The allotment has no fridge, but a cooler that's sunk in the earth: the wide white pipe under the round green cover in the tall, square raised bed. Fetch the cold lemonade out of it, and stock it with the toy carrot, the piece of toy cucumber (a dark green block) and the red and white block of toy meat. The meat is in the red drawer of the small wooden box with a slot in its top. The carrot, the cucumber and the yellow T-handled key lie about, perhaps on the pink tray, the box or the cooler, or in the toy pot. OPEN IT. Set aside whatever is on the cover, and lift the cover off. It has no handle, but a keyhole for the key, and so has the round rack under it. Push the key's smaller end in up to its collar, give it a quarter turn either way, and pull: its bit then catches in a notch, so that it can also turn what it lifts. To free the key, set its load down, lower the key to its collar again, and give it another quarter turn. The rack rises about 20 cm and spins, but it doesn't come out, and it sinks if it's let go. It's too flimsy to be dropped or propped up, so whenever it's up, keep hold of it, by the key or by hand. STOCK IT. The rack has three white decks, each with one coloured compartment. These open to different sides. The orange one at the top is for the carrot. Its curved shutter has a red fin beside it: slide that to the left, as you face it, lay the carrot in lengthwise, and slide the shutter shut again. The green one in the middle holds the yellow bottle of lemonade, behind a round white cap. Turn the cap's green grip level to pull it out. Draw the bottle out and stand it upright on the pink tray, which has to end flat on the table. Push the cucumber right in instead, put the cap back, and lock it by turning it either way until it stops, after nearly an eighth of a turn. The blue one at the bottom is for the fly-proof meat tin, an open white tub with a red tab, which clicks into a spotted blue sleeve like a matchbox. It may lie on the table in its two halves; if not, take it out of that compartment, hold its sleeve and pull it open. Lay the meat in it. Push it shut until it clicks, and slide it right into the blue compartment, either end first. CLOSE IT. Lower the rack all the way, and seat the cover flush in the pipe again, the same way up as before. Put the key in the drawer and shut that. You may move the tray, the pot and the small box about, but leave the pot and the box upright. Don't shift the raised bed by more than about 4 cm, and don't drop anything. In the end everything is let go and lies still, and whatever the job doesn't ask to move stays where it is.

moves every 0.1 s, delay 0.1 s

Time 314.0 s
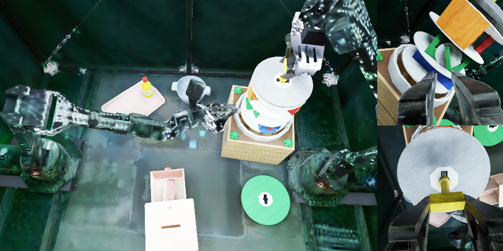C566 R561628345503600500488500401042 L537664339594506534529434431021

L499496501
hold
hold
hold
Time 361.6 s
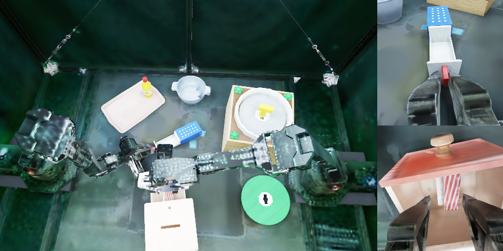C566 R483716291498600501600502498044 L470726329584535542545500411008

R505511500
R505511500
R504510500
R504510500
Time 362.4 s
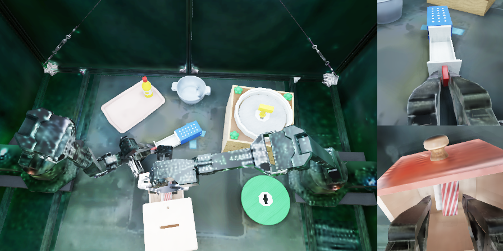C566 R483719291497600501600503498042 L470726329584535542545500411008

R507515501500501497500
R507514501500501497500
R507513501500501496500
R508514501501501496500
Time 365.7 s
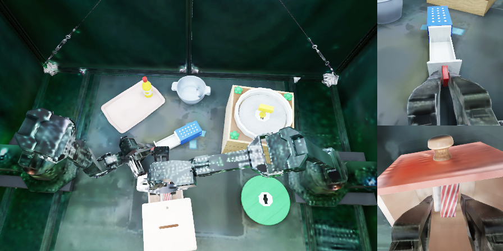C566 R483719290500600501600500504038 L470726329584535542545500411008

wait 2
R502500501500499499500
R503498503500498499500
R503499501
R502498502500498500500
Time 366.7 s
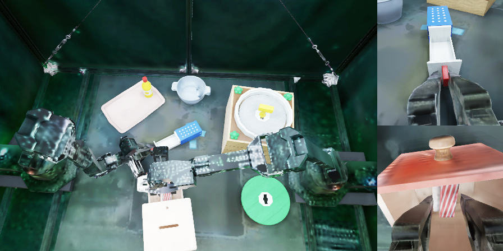C566 R483719290500600501600500507038 L470726329584535542545500411008

R501498501
R500497501
R500498501
R501498501
R500497500
R499497500
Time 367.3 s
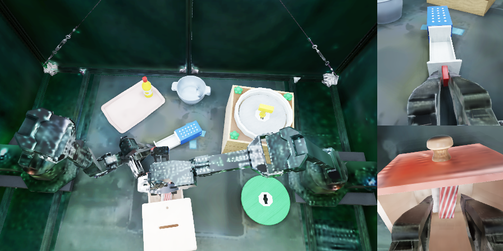C566 R483720290501600501600499508038 L470726329584535542545500411008

R499498500
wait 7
R499500500
R499501499
R498500500
R498502500
R498503500
R498504499
R499505500
R499506500
R500508500
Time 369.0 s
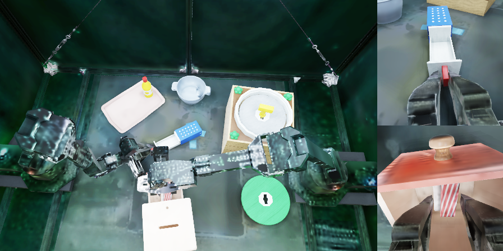C566 R483719290499600501600501508038 L470726329584535542545500411008

R501508500
R501510501
R502511500
R501510500
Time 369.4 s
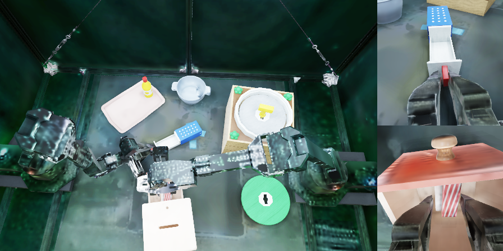C566 R482719290498600501600502508038 L470726329584535542545500411008

R502511500
R503511500
R502511500
R502511500
R503511501
R503511500
R503510500
R502509499
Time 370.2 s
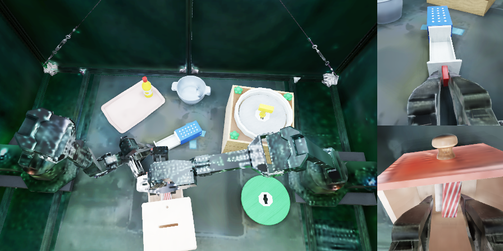C566 R482720291498600501600502507038 L470726329584535542545500411008

R502507499
R502507498
R502507499
R503508498
R503508499
R502507499
R502507500
R503508499
R503508498
R502507499
R502505500
R502504500
R502502500
R501500500
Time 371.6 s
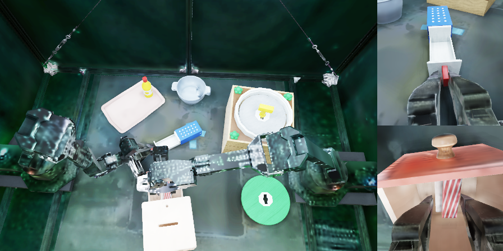C566 R482720291498600501600502507038 L470726329584535542545500411008

R500498500
R499497500500498499505
R500497500500497499505
R500496500500497500500
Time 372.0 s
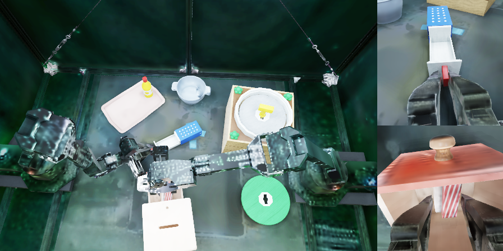C566 R483720291500600501600500508041 L470726329584535542545500411008

R498494500500497501500
R498493499
R498493500
R498493500
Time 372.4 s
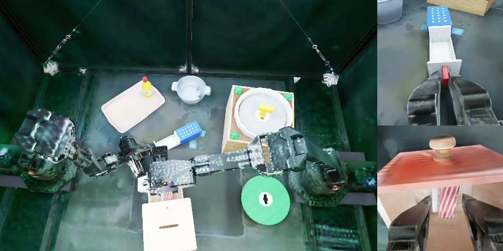C566 R483720291501600501599499511042 L470726329584535542545500411008

R498494499
R497493499
R497492499
R497494499
R497493499
R498495499
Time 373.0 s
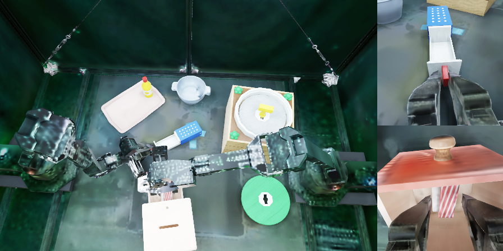C566 R483719291501600501599499511042 L470726329584535542545500411008

R498496500
R499496500
R499497500
R499498501
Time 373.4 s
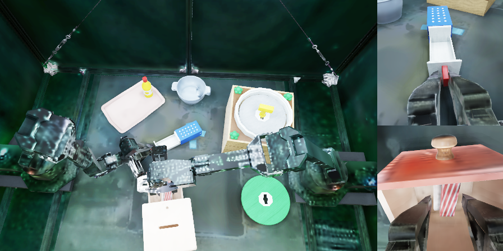C566 R483719291500600501599500512042 L470726329584535542545500411008

R500499499
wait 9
R500500500
R500502501
R500502500
R501503500
R501504500
R501505500
R501506500
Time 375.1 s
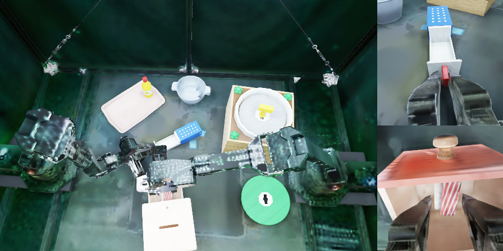C566 R483718291500600501599500512042 L470726329584535542545500411008

R502507501
R502508501
R504508501
R504507500
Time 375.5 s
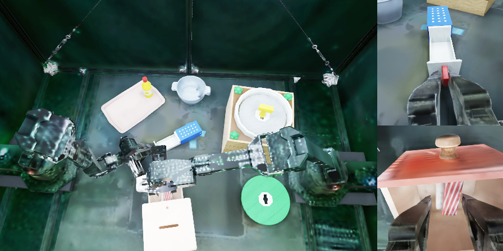C566 R482718291498600501599501512042 L470726329584535542545500411008

R504507500
R504507500
R504507501
R503505500
R502504501
R502504500
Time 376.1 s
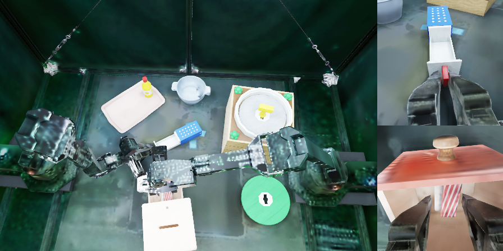C566 R483719291499600501599501512042 L470726329584535542545500411008

R501503500
R500502500
R501503500
R501503500
R501503500
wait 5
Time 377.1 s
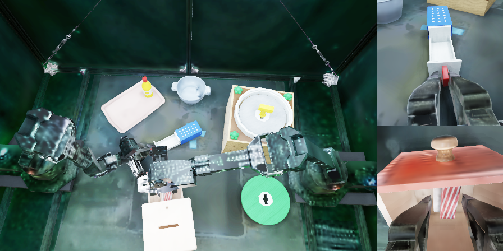C566 R483720291500600501599500512042 L470726329584535542545500411008

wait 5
R500500500
R500501500
R500502500
R500505500
R500505500
R501504500500500500495
R501505501500500499495
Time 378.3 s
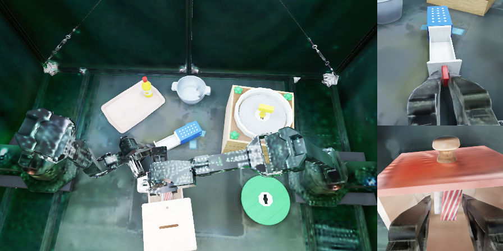C566 R483721291500600501599500512041 L470726329584535542545500411008

R501504500
R501503500
hold
hold
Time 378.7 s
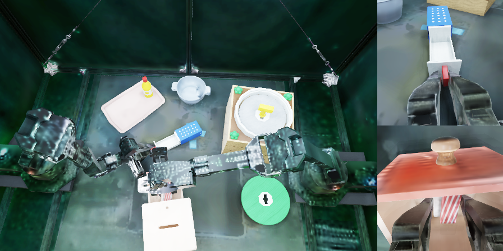C566 R483722291500600501599500512038 L470726329584535542545500411008

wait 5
R500500500500500500462
R500500500500500500462
R500500501500500500467
R500500500500499500467
